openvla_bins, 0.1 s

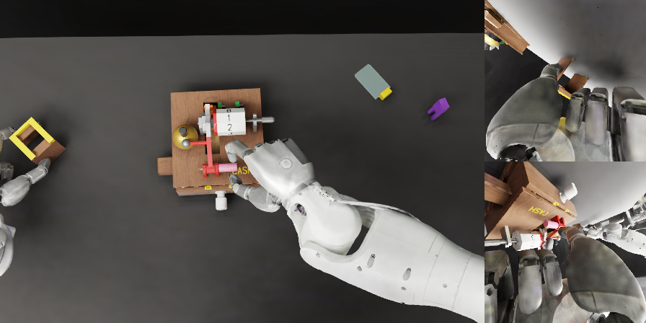R -16 11 942, -52 -1 85, 5 100 4, 20, tips -48 -77 194, -43 -104 192, -23 -75 100, -5 -78 94, 15 -85 83. L -395 -15 1028, 48 -35 80, -74 -66 16, 60, tips -50 64 199, -48 136 199, -17 77 102, 2 78 96, 21 80 84. Camera 1026, 0 -23 -97

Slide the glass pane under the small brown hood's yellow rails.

128 128 128 128 128 128 61 128 128 128 128 128 128 128 128 128 128 128 128 128 128 128 129 127 118 126 129 128 41 128 128 128 128 128 128 128 128 128 128 128 128 128 128 128
